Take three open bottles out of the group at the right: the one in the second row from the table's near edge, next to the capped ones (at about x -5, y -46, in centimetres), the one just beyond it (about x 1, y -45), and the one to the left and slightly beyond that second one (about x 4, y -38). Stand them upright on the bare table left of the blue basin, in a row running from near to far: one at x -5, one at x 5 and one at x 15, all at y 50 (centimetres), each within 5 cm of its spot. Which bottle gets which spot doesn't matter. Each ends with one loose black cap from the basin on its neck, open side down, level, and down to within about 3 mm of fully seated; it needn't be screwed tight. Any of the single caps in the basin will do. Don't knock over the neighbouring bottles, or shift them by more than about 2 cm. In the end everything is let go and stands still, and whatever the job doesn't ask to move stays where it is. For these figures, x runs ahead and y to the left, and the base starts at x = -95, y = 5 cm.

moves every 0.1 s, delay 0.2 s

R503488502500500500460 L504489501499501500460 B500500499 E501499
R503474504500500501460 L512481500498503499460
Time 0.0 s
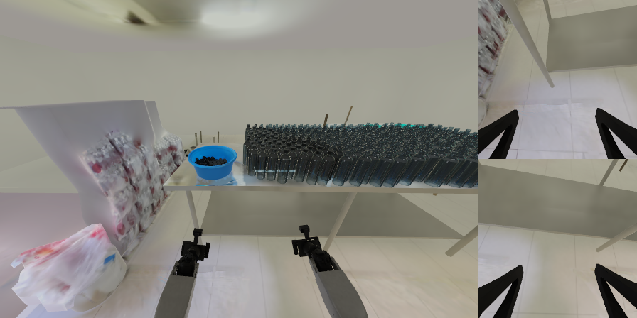C527 R584685363506562578599486503089e578655212 L441686361493560579599515497089e448655210 E500527

R506456508500501501469 L516464503499505499460
R510444511500502501490 L520456505499506498481
R510436514 L521452505499506498500
R509435515502501502500 L521451505499506498500
R510438512501501502500 L522452505498507499500
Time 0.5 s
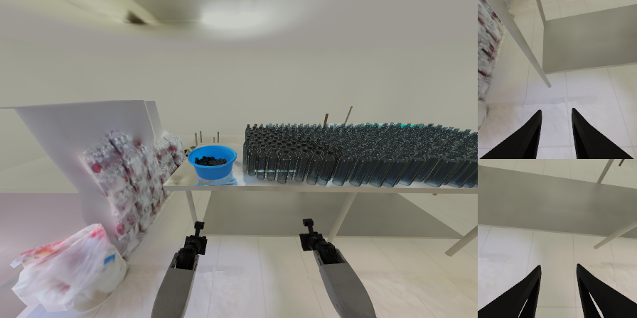C527 R587672363507565576599488501044e581654215 L446673362498563577599514492034e444654212 E500527

R513439511499502501500e603448523 L519456503499507499500e416459519
R510455506e594451518 L511469501496504500500e403452524
R516446507497501499500e599446525 L510461501495505501500e391443537
R518433509497501499500e603439534 L514450502494506501500e388435550
R521423510497502500500e606433541 L521440502494508500500e386428562
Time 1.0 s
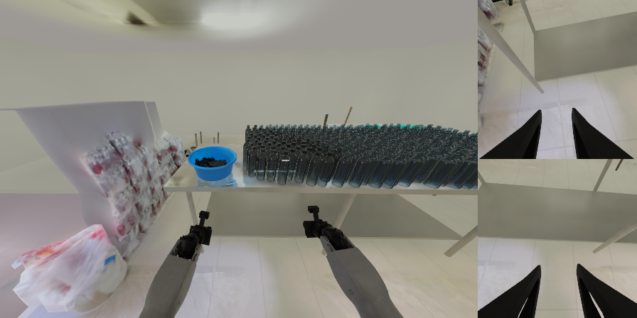C527 R590661372505564577600493500044e600654226 L455662367505563577598511485035e431655222 E500527

R522416511497502500500e604426545 L522432502493509501500e390419570
R519428508497502499500e590431539 L515444499493507502500e404424561
R521421508497502499500e580431540 L515437499493508502500e414421563
R522414509497502500500e574428541 L515430499493508502500e422417565
R519427508e562435533 L510442499494506502500e436425554
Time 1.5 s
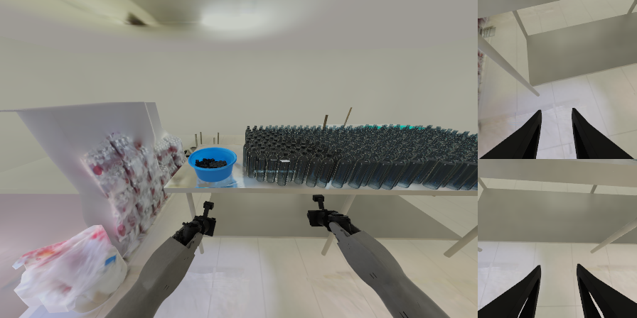C527 R594646375505566575600495498044e624641236 L462650369512565575597508477035e408643235 E500527

R519423509499502499500e549440533 L511437500494506501500e448428553
R519421509499502500500e542441532 L514432500494507501500e455426554
R517419511e535443531 L518426502495508500500e462424556
R516421512501501500500e529445529 L522420503495509500500e467420558
R513426511501501500500e533434526 L524414504495509500500e471415559
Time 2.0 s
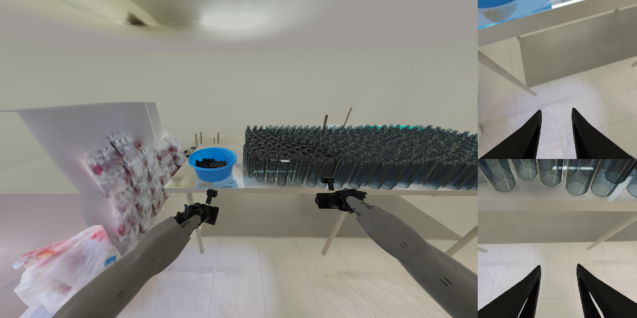C527 R600622378505569572600497495044e643621247 L468633369517569571595507470035e391625251 E500527

R508448508e527445516 L520428503496508500500e474422550
R510445508501502500500e531432514 L522421503496508500500e477418551
R516435509501503500500e532418513 L524415504495509500500e480412552
R514444508e526430510 L519426503496507500500e482418544
R516434509501502501500e524425511 L522419504496508499500e486415546
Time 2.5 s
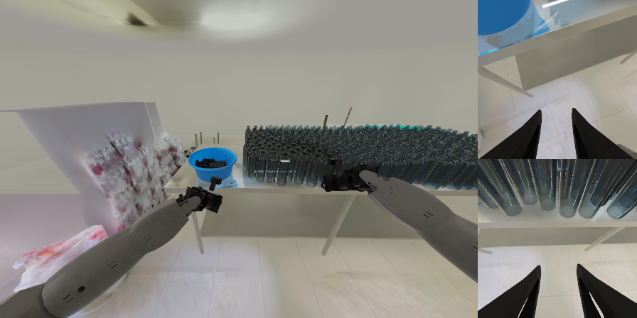C527 R603602380505570571600498495044e654600255 L474618370523571567593505463035e385609263 E500527

R514445507e520434507 L518432503496507500500e486422537
R517433508500503502500e519429508 L520425504496507499500e490419539
R520420510500503502500e518419509 L522418505496508499500e493412540
R518429508501503502500e515427506 L518428505497507499500e493418533
R519426508501503502500e514426505 L518430505497506499500e495421531
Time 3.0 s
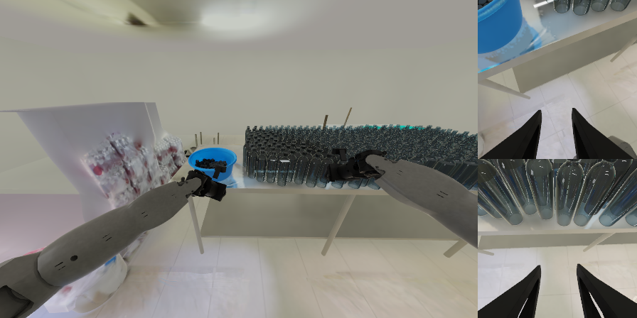C526 R609591381506571570600498493044e662584257 L483603371529573563589503455035e384594273 E500527

R520424508500504502500e512425504 L518431505497506499500e497422528
R519431506501503502500e510434502 L514441504497505499500e498434523
R517439505501503502500e509444501 L511451504498504499500e499446518
R516447504501503502500e507452500 L508462503499503499500e499458513
R513454503502503501500e506461499 L505472503e500471508
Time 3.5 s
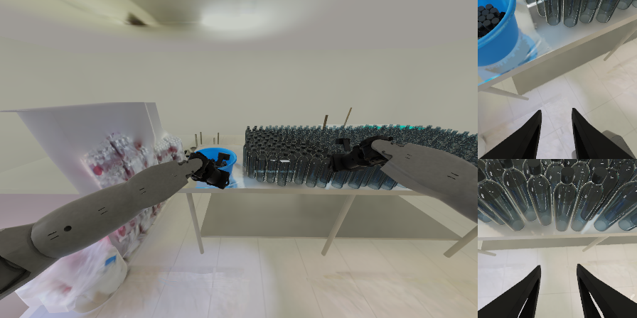C526 R610581383506572569600499493044e664572259 L487590372532574559587502451035e383579280 E500527

R511462502502502501500e504470499 L502483503e500484505
R507470501e503478499 L501494502
R504478501 L501504500
R500487501 L502505499
R497495500 L502504499
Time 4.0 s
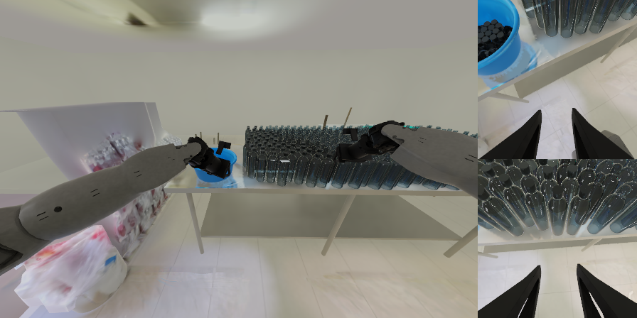C526 R614570384507572569599501490044e666563258 L488580373534573559586502449035e383569283 E500527

R496498500 L502504500
R496498500 L501504500
R497498500
R498498500
R499498500 L501498500
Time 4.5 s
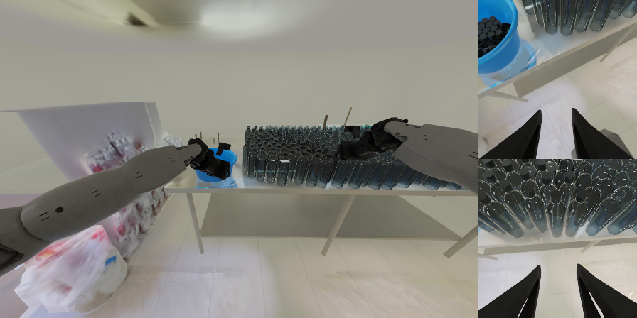C526 R615569384507571570599501489044e666561258 L488582373534574558586501449035e383570283 E500527

R499498500 L501498500
R500498500 L500498500
L500498500
L500498500
R500498500 L500498500
L500498500
L500498500
R500498500 L500498500
L500498500
R500498500 L500498500
L500498500
Re501491499 L500498500
R500498500e502484498 L500498500
R501492500e502480497 L500498500
R503486501e503479496 L500498500
R502490501e502478496 L500498500
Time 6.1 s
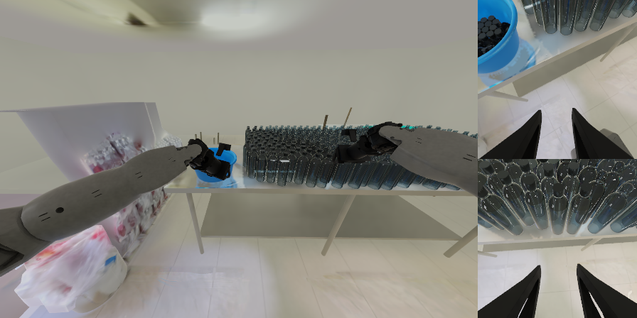C526 R614572384507572569600500490044e666559258 L488582372534574558586501449035e383570283 E500527

Re502478496 L500498500
Re502478496 L500498500
R502498500e502477496 L500498500
R502492500e501475496
R502494500e501475496
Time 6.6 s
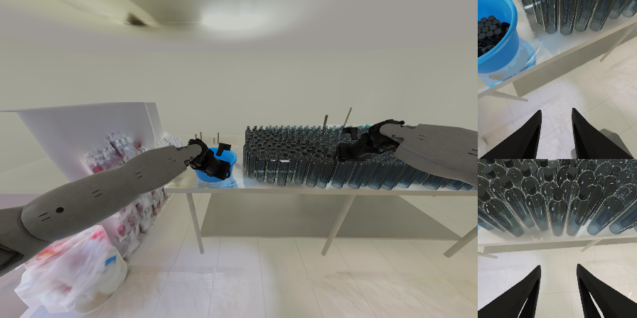C526 R614570384507572569600500490044e667552257 L488582372534574558586501449035e383570283 E500527

R502498500e500475496
R501501499e500475496 L500498500
Re500469496
R500496500e501468496 L500498500
R500497500e501469498 L500498499
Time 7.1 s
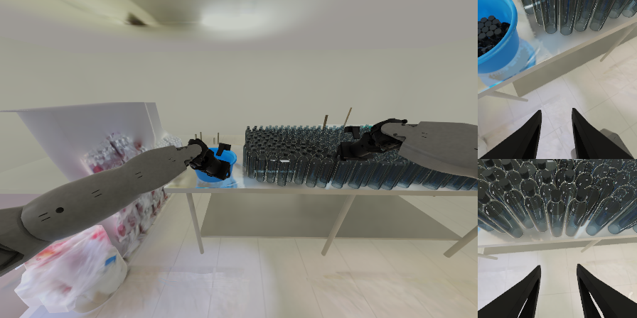C526 R615569384507571570599501489044e668544255 L488582373534574558586501449035e383569282 E500527

Re501471498 L500496499
R502507498e501474498 L500495500
R501508497e501476498 L499498500
R501504499e501477499 L499502499
R501503500e501477500 L500504499
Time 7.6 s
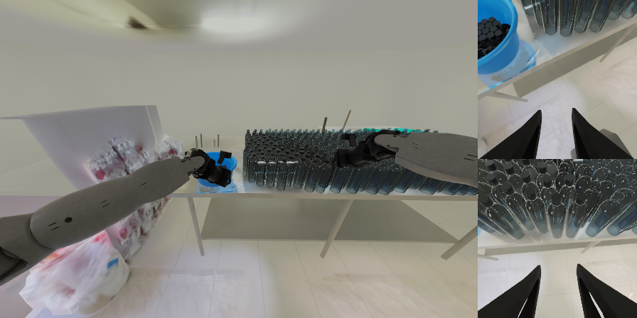C527 R611575383507571570599501489044e664541253 L485588372534574558586501449035e379570280 E500527

R501503499e501477500 L500502499
R501505498e501478500
R501504499e500478500
R501503499e500478501 L500502500
R500503499e500477502 L500503500
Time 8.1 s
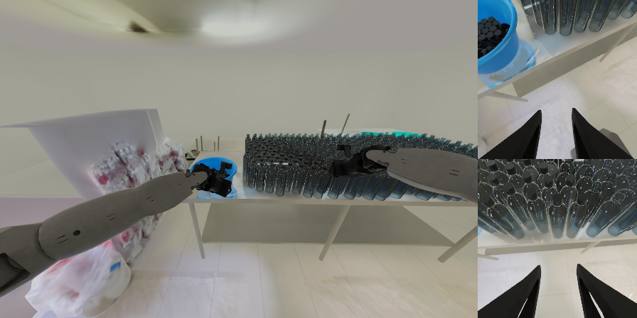C527 R608587385507571570599501490044e662545255 L482600373534574558586501449035e376575280 E500527

R500502500e499477502 L500503500
R500503500e499477503 L501503499
R499503500e499477503 L501503499
R500503500e499477503 L501502500
R500502500e498477503 L500502500
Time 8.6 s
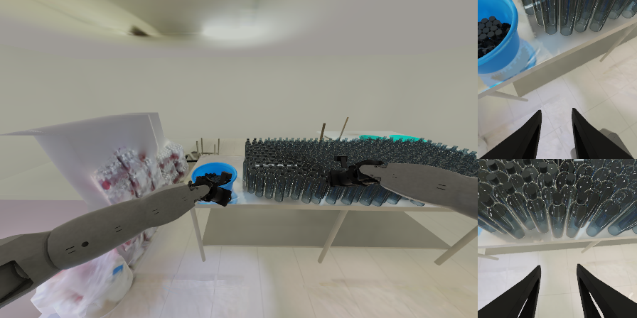C527 R614600384506571570600501490044e669549255 L488614371533574558587501450035e383581275 E500527

R499502500e498477504 L501502500
R499502500e498477505 L502503499
R500503500e498478504 L501503499
R500503499e497478505 L500503499
R499502499e497478505 L500502500
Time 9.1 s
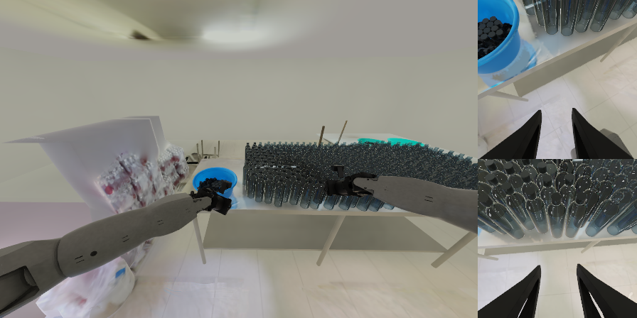C527 R614615385507571570599501490044e668555256 L487628373533574558587501450035e383586275 E500527

R499502499e497478505 L500502500
R500502500e497478506 L501502499
R500503500e496478506 L500503499
R500503500e496479506 L500503499
R500503499e496479506 L500503500
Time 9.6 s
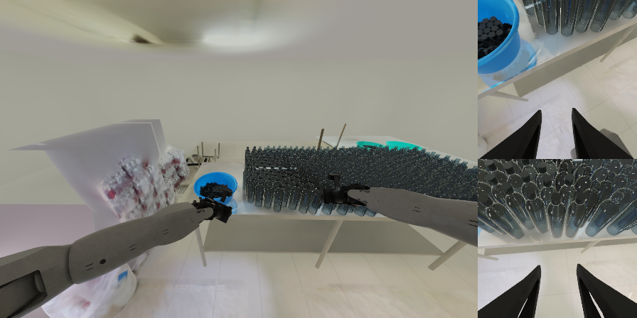C527 R616626384508571570599501488044e666558256 L489640374534574558586501448035e384590278 E500527

R500503499e496479506 L501502499
R500503499e495479507 L501503499
R500502500e495479507 L500503499
R499502500e494479507 L499503500
R500502500e495484506 L500502500
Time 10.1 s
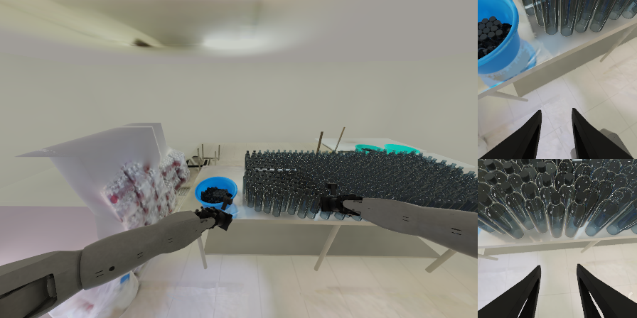C526 R615638384506571570600501491044e667561260 L488651371533574559587501451035e387593271 E500527

R500503499 L500502499
R500504500 L501504500
R501506500 L500507499
R500505500 L500506499
L500503499
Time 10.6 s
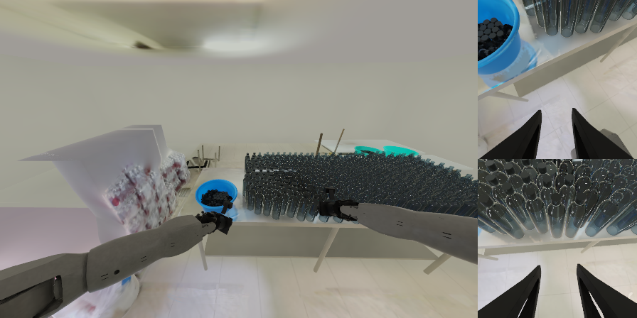C526 R611646383508571570599501488044e659566260 L484659375534574558586501448035e382597277 E500527

hold
L500498501
hold
L500498500
R500498500 L499498501
R500498500 L499498501
R500498500 L499498500
R500498500 L500498500
L500498500
R500498500 L500498500
R500498500 L500498500
R500498500 L500498500
R500498500 L500498500
R500498500 L500498500
R500498500 L500498500
R500498500 L500498500
R500498500 L500498500
R500498500 L500498500
R500498500 L500498500
R500498500 L500498500
L500498500 B504503499
R500498500 L500498500 B509505499
R500498500 L500498500 B513507499
R500498500 L500498500 B516509499
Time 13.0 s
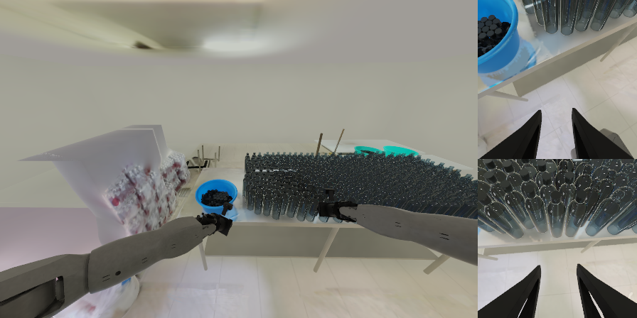C526 R611648384508571570599501488044e659566261 L484661375534574558586501448035e382598277 E500527

R500498500 L500498500 B517510499
R500498500 L500498500 B517510499
R500498500 L500498500 B517510499
R500498500 L500498500 B517510498
R500498500 L500498500 B517510498
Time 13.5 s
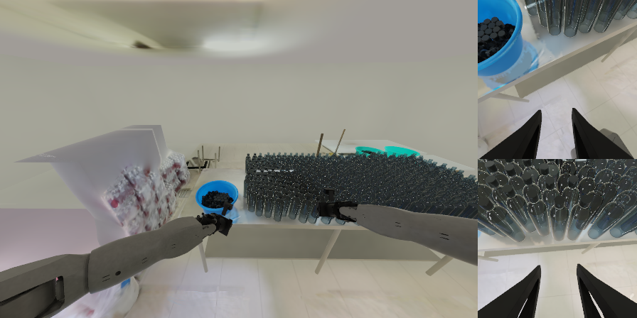C527 R611648382507571570599501490044e660567259 L484662370533574558587501450035e384598271 E500527

R500498500 L500498500 B518510499
R500498500 L500498500 B518510499
L500498500 B518510499
L500498500 B518510498
R500498500 B517510498
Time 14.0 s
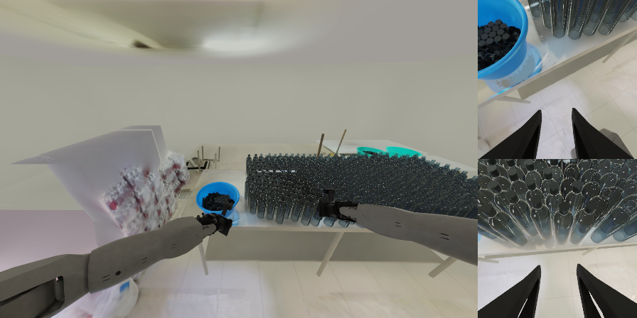C526 R616643391506571570600501491044e667561270 L489656378532574559587501451035e390593277 E500527

L500498500 B517510499
L500498500 B517510499
L500498500 B517510499
R500498500 L500498500 B517510499
R500498500 L500497501 B518510498
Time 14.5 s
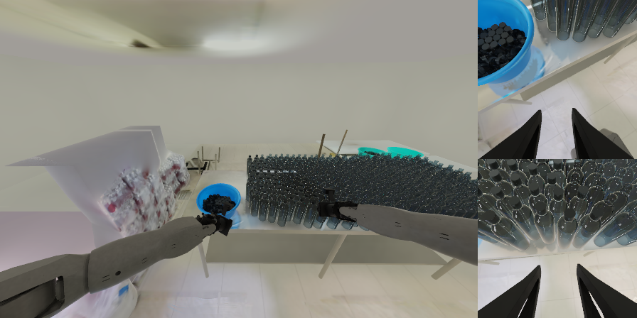C527 R615654384507571570599501489044e664572261 L487667374534574558586501449035e387604275 E500527

R500498500 L500498500 B518510498
R500498500 B518510499
B517510499
R500498500 L500498500 B517510499
R500498500 L500498500 B517510499
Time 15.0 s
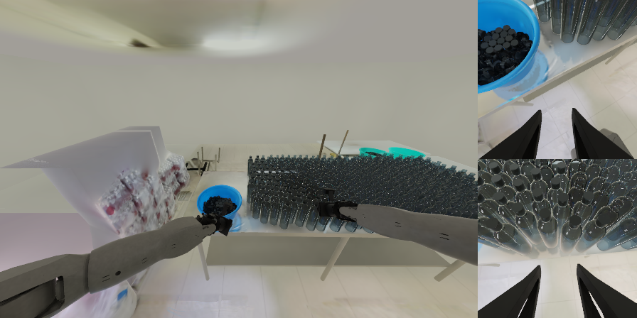C526 R612646386507571570599501490044e662564263 L485659375533574558587501450035e385596275 E500527

R500498500 L500498500 B517509499
R500498500 L500498500 B518509498
R500498500 L500498500 B518510498
R500498500 L500498500 B518510499
L500498500 B517510499
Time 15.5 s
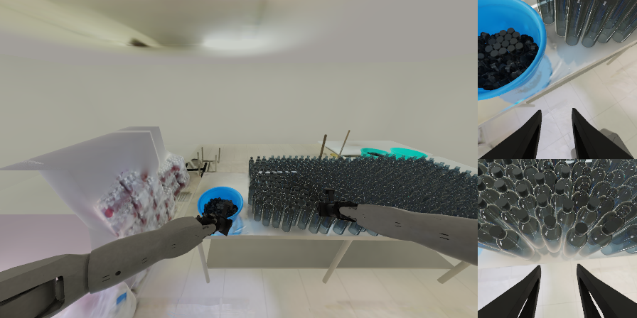C527 R613647384506571570600501490044e663566262 L486661372533574558587501450035e386597272 E500527

B517510499
R500498500 L500498500 B517510499
R500498500 L500498500 B517510498
R500498500 L500498500 B518510498
L500498500 B518510499
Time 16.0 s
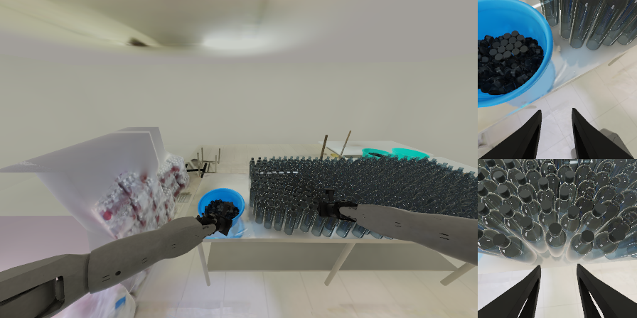C527 R613645384507571570599501490044e662563262 L486658373533574558586501450035e385595274 E500527

R500498500 L500498500 B518510499
R500498500 B517510499
L500498500 B517510499
B517510499
R500498500 L500498500 B517510498
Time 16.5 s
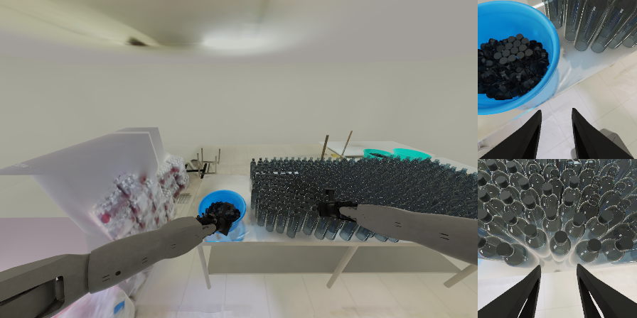C526 R612647385506571570600501490044e662566263 L485661374533574558587501450035e386597274 E500527

R500498500 B517510498
R500498500 L500498500 B518510499
R500498500 L499498500 B518510499
R500498500 B518510499
R500498500 L500498500 B517510499
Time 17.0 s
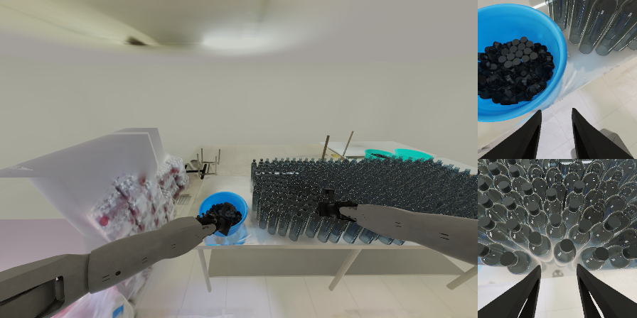C526 R613645386507571570599501489044e662563263 L486658375533574558586501449035e385595277 E500527

L500498500 B517510498
B517510498
R500498500 B517510499
R500498500 L500498500 B518510499
R500498500 B518510499
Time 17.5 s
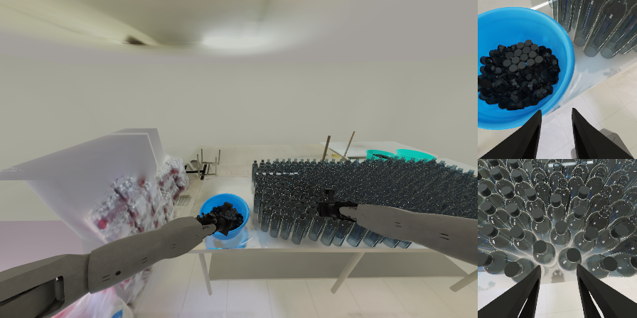C527 R611648383507571570599501489044e660567260 L483662372533574558586501449035e383598273 E500527

B518510499
R500498500 L500498500 B517510499
R500498500 L500498500 B517510498
R501498500 L501498501 B517510498
R501498500 B517509499
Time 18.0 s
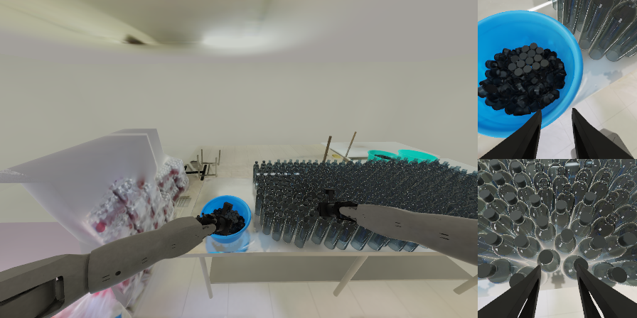C528 R613648385506571570600501491044e664567263 L486662372533574559587501451035e387598272 E500527

L500498500 B517510499
R500498500 L500498500 B517510499
R500498500 L500498500 B518510499
R500498500 B518510499
R500498500 L500498500 B518510498
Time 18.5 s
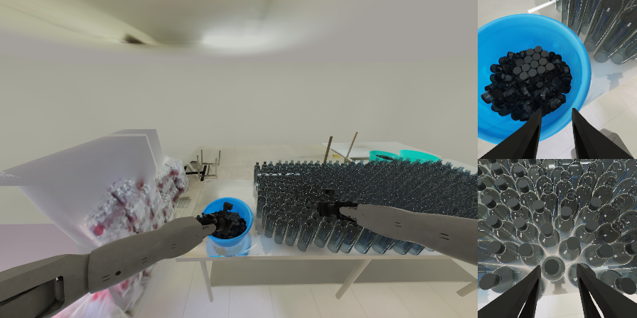C527 R614647384507571570599501490044e663566261 L487661373533574558586501450035e387597274 E500527

R500498500 B518510498
R500498501 B517510499
B517510499
L500498500 B517510499
B517510499
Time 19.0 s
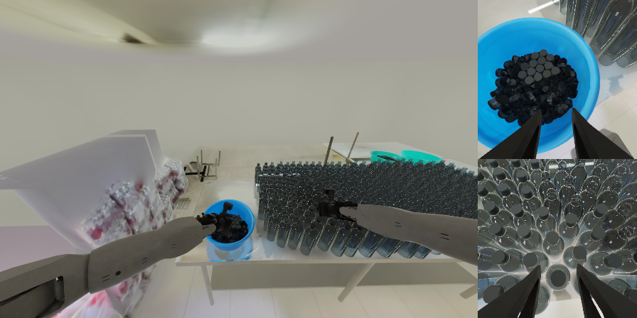C527 R611649384506571570600501490044e661568262 L484663372533574558587501450035e384599273 E500527

R500498500 B517510498
B517510498
R500498500 L500498500 B518510499
R500498500 B518510499
B518510499
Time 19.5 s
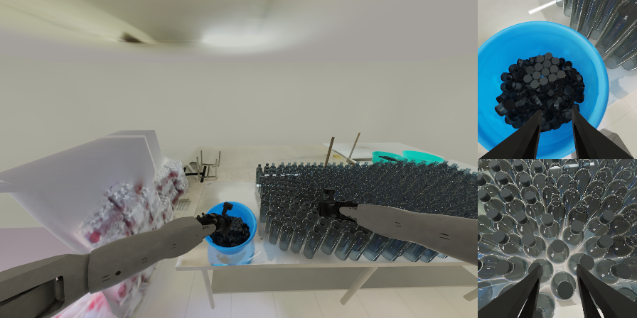C527 R611647383507571570599501489044e660566260 L484661372533574558586501449035e383597274 E500527

B518510499
R500498500 L500498500 B517510498
R500498500 L500498500 B517510498
R500498500 B517510499
R500498500 B517510499
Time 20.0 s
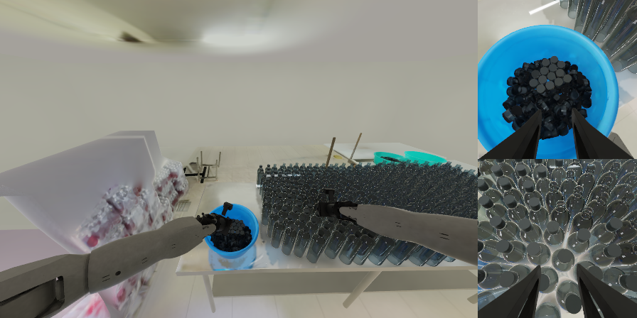C528 R614649383507571570599501490044e663567261 L487662372533574558586501450035e387599273 E500527

B517509499
B517509499
B517510499
B518510498
L500498500 B518510499
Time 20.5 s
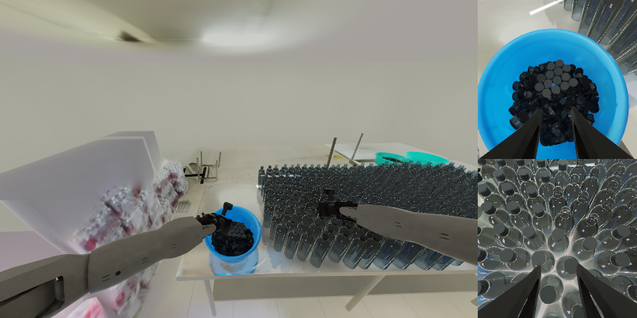C526 R615646390507571570599501490044e665565268 L488660379533574558586501450035e388596280 E500527

L500498500 B518510499
R500498500 B518510499
L500498500 B513508499
R500498500 L500498500 B508505499
B504503499
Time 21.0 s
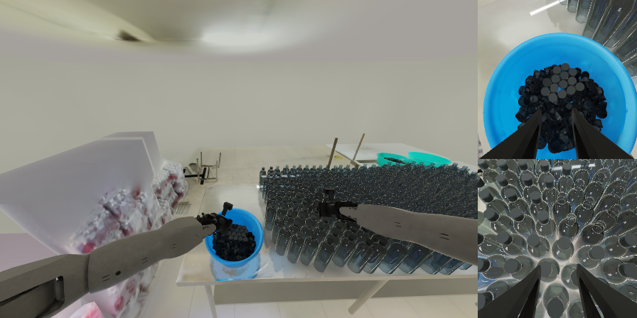C527 R610648383507571570599501489044e659567260 L483662373534574558586501449035e382599274 E500527

hold
R500498500 L500498500
R500498500
E443619
E443619
R501498500 E470577
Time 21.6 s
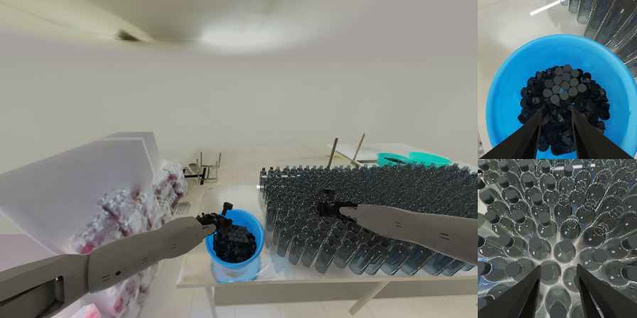C527 R614644385507571570599501490044e664563262 L487658373533574558586501450035e387594274 E499529

R500498500 L500498500 E499518
hold
hold
R513498498499503500500 L500503501497501501500
R526498496499505500500 L500508502495502502500
R536497495499507500500 L500510503494502503500
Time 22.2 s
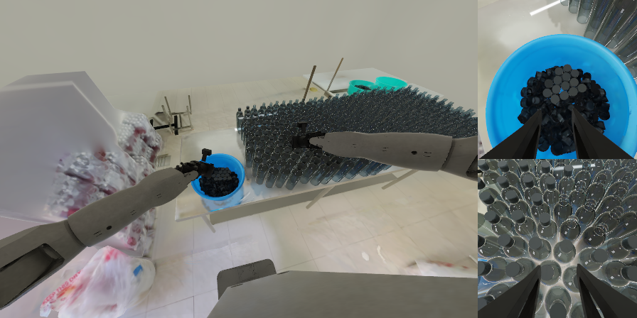C551 R585640395493571570600501510044e658559284 L463654359521574563595501468035e385590243 E489551

R544497494498508500500e517507475 L502508505494502503500
R541497494498507500500e516509475 L503506505495502502500
R542502491498507501500e515509475 L503508505494502502500
R548510486496508500500 L502511504493502503500
R548510486496508499500 L501511505493502503500
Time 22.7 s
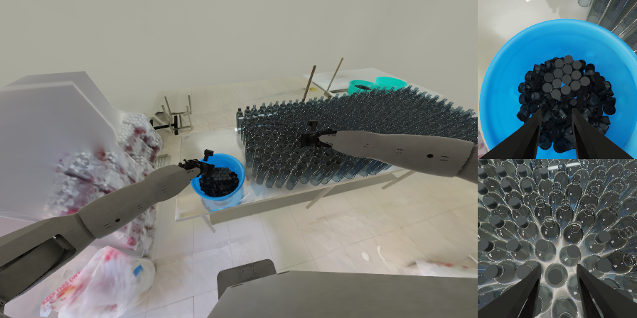C551 R599637395498571570600502500044e663560277 L462660360519581555594502465035e387590247 E489551

R543502491497508499500 L503508505494503502500e507487519
R539498493498507500500e510502481 L502508505493503503500e506484520
R538497494498507500500e509503481 L500503508494502503500
R541501491498507500500e510501480 L501499511495502503500
R548509486496508500500 L502505506494503503500
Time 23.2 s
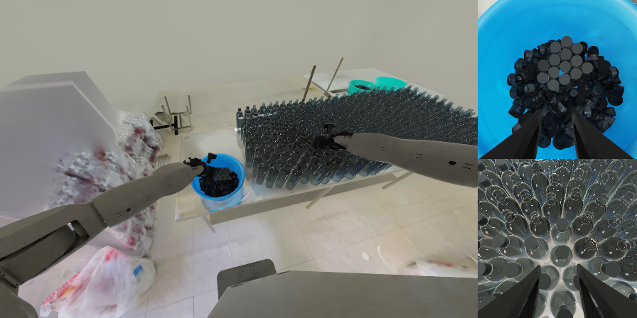C551 R618638391507574567599502488044e669560268 L462668360517589542592501461035e391588254 E489551

R551509486496509499500 L502508503493503503500
R545501491498508499500 L502509502493502503500e510490518
R539498493498507500500 L502507503493502503500e510489518
R536497494498507501500 L502502507494503503500
R538496495499507500500 L502505510498502502500
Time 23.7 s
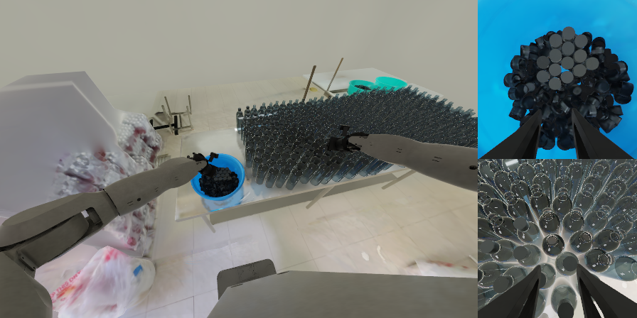C551 R638640386516576563597500475044e673560260 L462673361514594531590501457035e395587261 E489551

R539496494499507500500 L502514507
R540496494498507500500 L501521502499500500500
R526497496499504500500 L501517497
R520498497499504500500 L502515498
R519500497499504501500 L502512501
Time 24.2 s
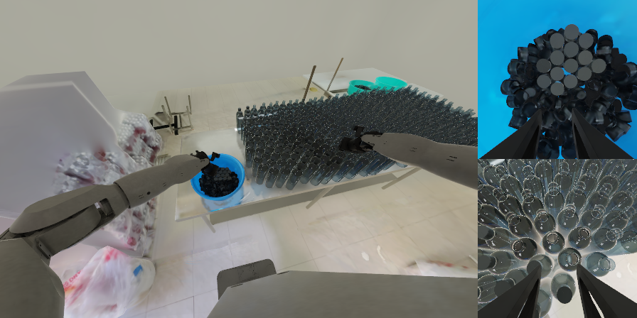C551 R655640384522578558594500465044e675558256 L462678365512595527590501456035e399587266 E489551

R519501497499505501500 L502512502
R517501497499504500500 L502510501499501500500
R511504498 L501510500
R508506498 L501508499
R505507498 L502505500e504507498
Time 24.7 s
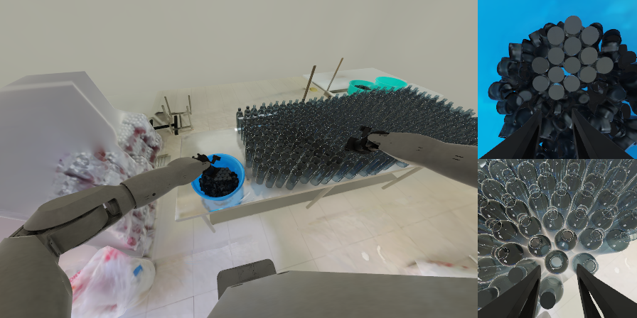C551 R663641383524579556591500459044e675557255 L462684365512596526589501455035e402589267 E489551

R504508498 L502505499e504507497
R504508498 L502507498
R504507499 L501507497
R503506499 L501505499
R501503500 L501502499
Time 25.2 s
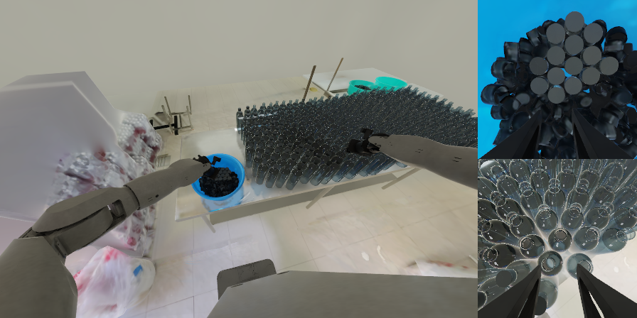C551 R666644382525579556591500458044e675558255 L462687365513596526589501455035e403591266 E489551

hold
hold
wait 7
R493504506 L500507502
R486509512 L499516503
R484515512 L499519501
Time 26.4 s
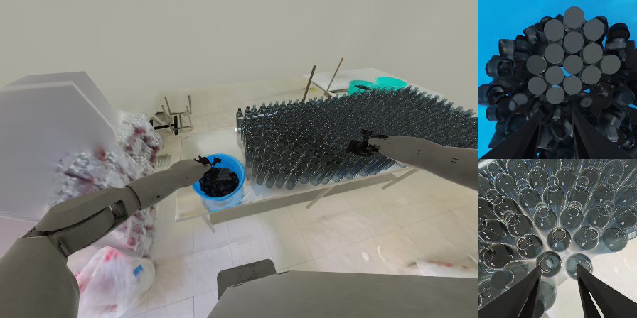C551 R667645382525579556591500458044e675559256 L463689365513596526589501455035e404592267 E489551

R487518508 L501518498
R495519502 L502513500e508511498
R500519499 L501510503e508511498
R502517498 L503506503
R502516499 L504503504
